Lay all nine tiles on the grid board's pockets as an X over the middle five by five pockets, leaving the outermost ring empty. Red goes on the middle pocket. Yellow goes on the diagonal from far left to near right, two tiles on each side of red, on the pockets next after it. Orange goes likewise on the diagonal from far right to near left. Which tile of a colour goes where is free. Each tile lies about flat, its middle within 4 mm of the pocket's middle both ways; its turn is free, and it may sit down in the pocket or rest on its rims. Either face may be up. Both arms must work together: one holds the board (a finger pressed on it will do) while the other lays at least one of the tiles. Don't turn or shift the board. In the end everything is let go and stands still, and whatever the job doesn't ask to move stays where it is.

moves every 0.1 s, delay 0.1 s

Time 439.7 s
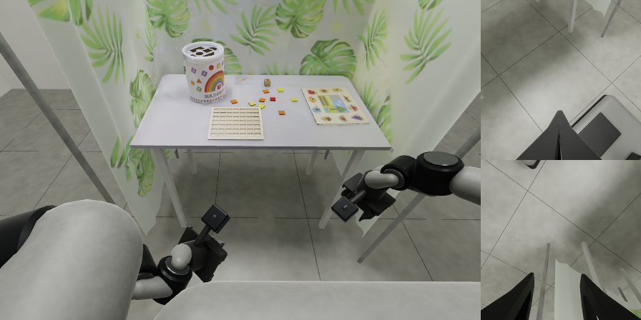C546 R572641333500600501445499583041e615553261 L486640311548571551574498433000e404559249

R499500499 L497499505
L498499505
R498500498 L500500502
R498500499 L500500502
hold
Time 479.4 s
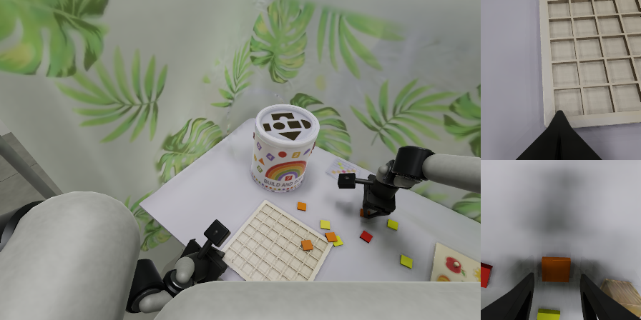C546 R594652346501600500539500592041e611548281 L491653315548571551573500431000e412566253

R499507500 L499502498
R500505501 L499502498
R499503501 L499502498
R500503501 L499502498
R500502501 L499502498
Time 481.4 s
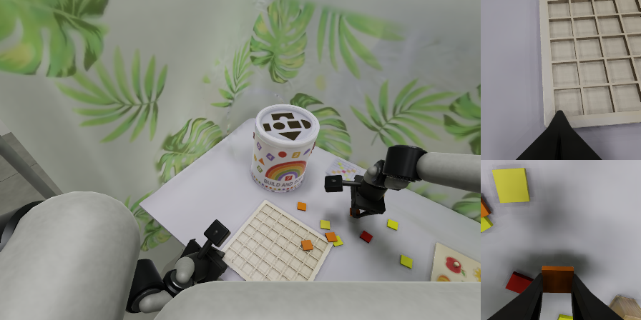C546 R580647340499600499527501596024e611544280 L491653315548571551573500431000e412566253

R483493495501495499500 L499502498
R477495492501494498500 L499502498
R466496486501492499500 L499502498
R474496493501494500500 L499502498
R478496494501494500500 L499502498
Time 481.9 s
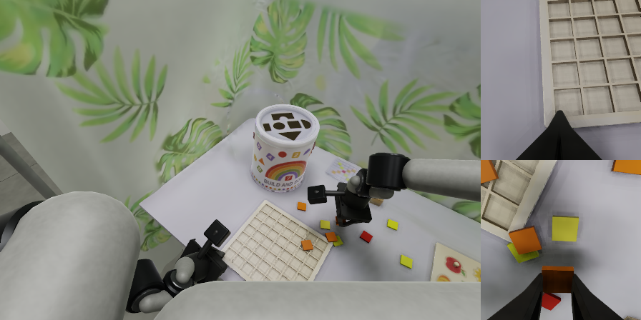C546 R568645334499600499517502599024e610544281 L491653315548571551573500431000e412566253

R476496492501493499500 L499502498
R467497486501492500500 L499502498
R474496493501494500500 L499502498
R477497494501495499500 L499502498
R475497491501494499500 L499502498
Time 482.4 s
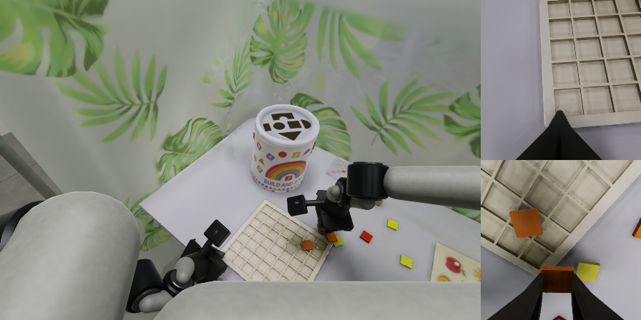C546 R556645329499600499506501600024e607547284 L491653315548571551573500431000e412566253

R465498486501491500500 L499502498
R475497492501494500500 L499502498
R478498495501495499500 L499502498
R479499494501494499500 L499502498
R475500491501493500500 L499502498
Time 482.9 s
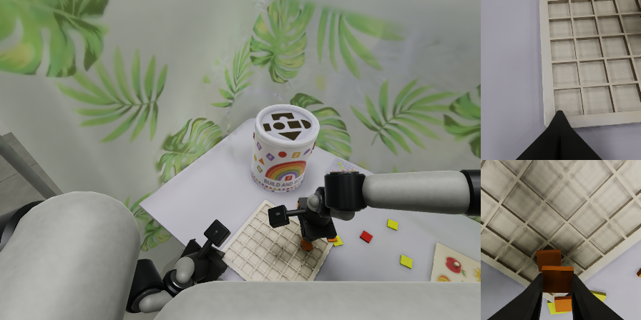C546 R543646323500600499496501600024e603550288 L491653315548571551573500431000e412566253

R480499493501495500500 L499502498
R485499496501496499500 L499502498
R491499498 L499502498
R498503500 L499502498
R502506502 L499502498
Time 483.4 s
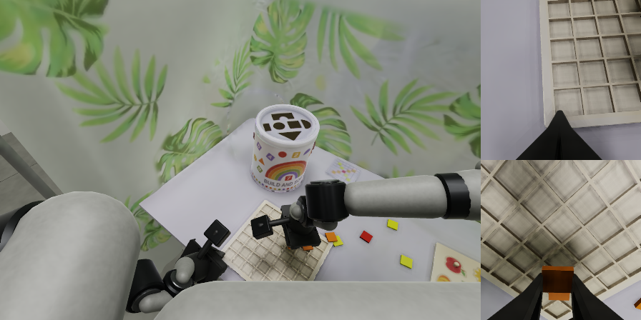C546 R534646319499600499488501599024e599553291 L491653315548571551573500431000e412566253

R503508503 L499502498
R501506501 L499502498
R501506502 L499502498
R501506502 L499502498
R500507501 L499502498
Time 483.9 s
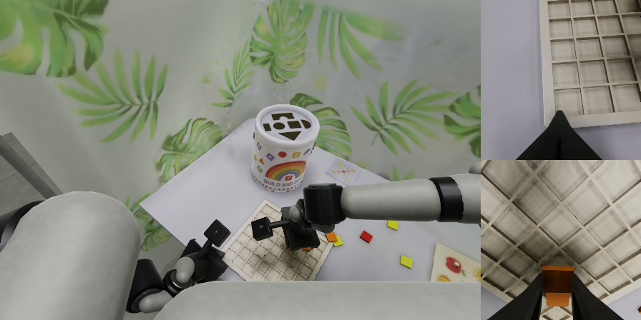C546 R535649320500600499489501599024e598555291 L491653315548571551573500431000e412566253

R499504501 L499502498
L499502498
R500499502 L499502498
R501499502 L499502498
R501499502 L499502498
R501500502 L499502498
